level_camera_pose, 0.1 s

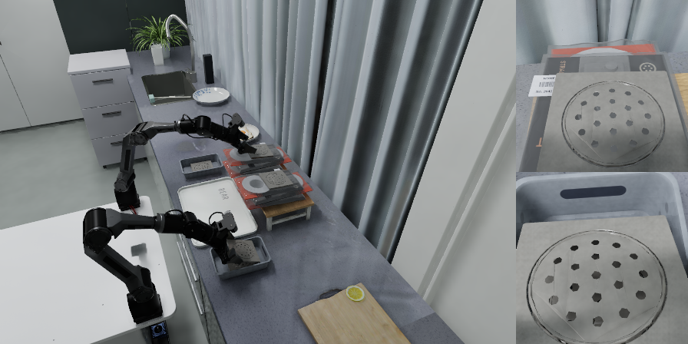R -80 897 791, 61 76 20, 30 1 -95, 100. L -37 759 1249, 79 54 29, 34 1 -94, 103. Camera 977, 0 59 81, 100 0 0
R480724448561576520530501405100 L491690562579554529534501406103

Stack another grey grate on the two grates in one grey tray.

R479726447561577520532500405086 L492692562579554529533501406104
